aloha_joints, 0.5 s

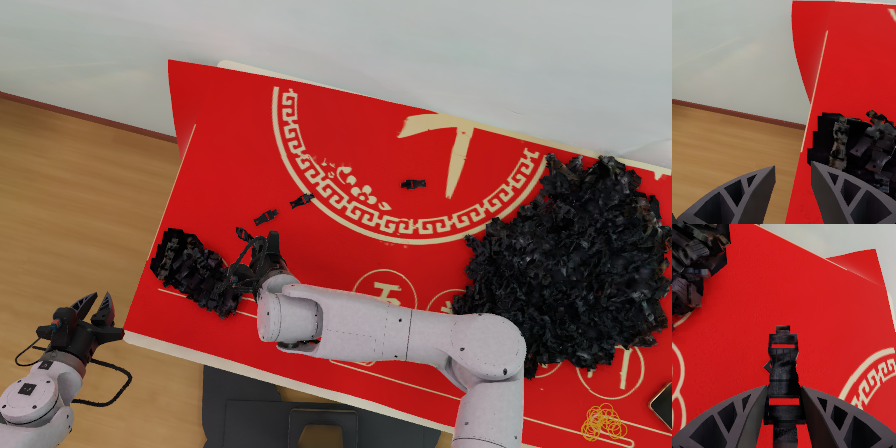R joints -24 -73 -4 -97 48 58 -18, 460 123 138, 59 36 -72, 80 -21 56, 22. L joints 71 29 -23 -130 -100 -12 12, 345 413 183, 75 -1 -66, 1 -100 2, 31. Camera 251 -34 1255, 23 1 -97, 3 -100 0
[1.236, 0.505, -0.395, -2.265, -1.743, -0.216, 0.208, 0.39, -0.420, -1.275, -0.067, -1.686, 0.833, 1.007, -0.310, 0.27]

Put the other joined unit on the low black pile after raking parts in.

[1.806, 0.690, -0.759, -2.250, -1.897, -0.452, 0.100, 0.38, -0.875, -1.562, 0.014, -1.481, 1.108, 0.350, -0.920, 0.00]
